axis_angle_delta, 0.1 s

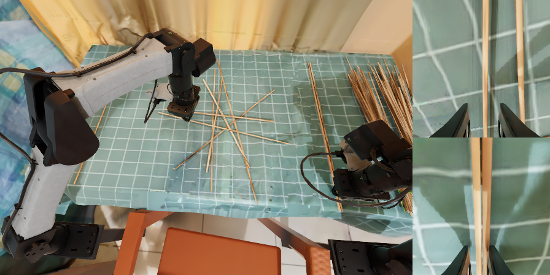R 158 -337 18, -2 -1 -100, -2 -100 1, 17. L 369 95 39, -1 1 -100, 97 -24 -2, 25. Camera 52 1 542, 43 5 -90, 6 -100 -3

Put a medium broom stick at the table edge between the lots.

right position: 0.0 0.0 0.8; rotation: 0.63 0.12 0.77 0.1; gripper: 1.8
left position: 0.1 -0.1 -1.5; rotation: -0.25 -0.30 0.92 0.3; gripper: 2.7
